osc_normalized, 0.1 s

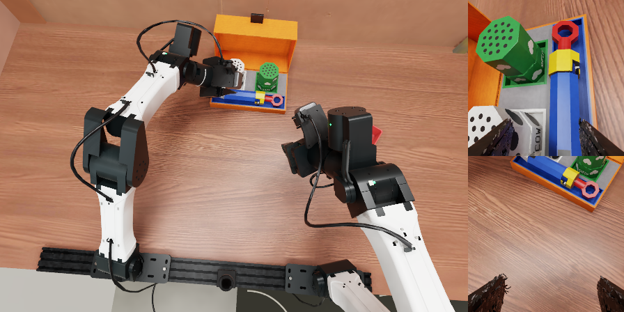R 296 -138 220, 55 32 -77, 51 -86 -1, 64. L 507 23 106, 23 -73 -64, -93 3 -37, 45. Camera 56 -8 814, 32 2 -95, 7 -100 1

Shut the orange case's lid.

[0.000, 0.000, 0.000, 0.000, 0.000, 0.000, -0.36, 0.000, 0.000, 0.000, 0.000, 0.000, 0.000, 0.02]
